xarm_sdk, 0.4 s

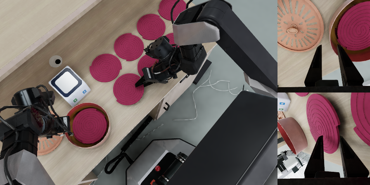R 365 -171 30, 41 58 -70, -40 -58 -71, 26. L 452 133 97, 10 -9 -99, -66 -75 0, 25. Camera 171 62 856, 21 -24 -95, -75 -66 0
right.set_servo_cartesian([365.3, -171.2, 29.7, -134.5, -0.4, -35.2])
right.set_gripper_position(207)
left.set_servo_cartesian([452.2, 132.8, 96.9, 179.8, -7.9, -41.1])
left.set_gripper_position(201)

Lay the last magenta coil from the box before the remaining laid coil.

right.set_servo_cartesian([344.7, -191.2, 45.1, -135.0, 0.2, -35.0])
right.set_gripper_position(206)
left.set_servo_cartesian([449.7, 138.4, 115.5, 179.8, -8.6, -41.4])
left.set_gripper_position(256)
